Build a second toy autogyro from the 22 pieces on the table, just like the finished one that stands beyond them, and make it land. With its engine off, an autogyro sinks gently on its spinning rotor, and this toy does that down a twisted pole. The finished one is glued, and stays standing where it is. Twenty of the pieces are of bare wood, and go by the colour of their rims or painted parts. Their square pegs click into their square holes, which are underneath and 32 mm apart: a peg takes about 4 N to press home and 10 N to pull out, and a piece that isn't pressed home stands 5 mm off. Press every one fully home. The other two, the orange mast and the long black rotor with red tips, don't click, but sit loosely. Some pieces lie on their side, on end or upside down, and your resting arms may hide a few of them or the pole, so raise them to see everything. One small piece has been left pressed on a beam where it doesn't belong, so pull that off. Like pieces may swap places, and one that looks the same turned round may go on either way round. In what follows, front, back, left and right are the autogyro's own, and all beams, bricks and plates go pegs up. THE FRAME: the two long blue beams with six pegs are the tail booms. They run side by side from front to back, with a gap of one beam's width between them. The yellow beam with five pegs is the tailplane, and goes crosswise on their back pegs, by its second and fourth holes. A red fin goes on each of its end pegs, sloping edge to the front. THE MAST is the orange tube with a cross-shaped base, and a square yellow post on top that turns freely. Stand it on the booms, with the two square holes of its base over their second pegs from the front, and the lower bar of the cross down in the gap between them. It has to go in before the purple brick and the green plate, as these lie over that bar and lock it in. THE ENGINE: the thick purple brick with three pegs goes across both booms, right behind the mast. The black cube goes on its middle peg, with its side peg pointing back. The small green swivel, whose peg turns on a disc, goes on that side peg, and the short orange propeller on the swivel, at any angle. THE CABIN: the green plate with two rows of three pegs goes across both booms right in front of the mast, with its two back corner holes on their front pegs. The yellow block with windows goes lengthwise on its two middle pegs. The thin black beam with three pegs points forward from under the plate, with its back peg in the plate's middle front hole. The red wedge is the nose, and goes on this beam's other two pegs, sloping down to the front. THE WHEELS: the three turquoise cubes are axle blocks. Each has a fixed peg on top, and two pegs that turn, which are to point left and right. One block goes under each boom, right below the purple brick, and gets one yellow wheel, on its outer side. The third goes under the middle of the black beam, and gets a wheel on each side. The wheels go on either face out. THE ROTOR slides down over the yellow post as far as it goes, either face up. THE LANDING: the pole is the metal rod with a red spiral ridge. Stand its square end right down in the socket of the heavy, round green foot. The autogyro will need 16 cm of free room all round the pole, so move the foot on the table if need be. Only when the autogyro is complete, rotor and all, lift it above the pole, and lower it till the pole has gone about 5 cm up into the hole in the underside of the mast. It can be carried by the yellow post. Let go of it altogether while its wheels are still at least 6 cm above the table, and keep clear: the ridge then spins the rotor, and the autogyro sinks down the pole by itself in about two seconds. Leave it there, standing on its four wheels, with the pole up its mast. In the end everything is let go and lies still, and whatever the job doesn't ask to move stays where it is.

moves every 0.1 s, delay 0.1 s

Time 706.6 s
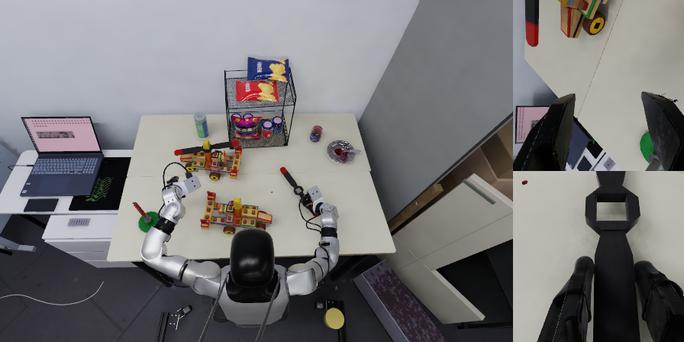C558 R559782388459564565585501552028e568743314 L428739382490573568540565436049e423714308

R494482498500496501490 L521486497511501478500
R484472495500490504490 L519487495510502478500
R476468493499486506490 L520485496510502479500
R479476494499488505490 L515487498508502484500
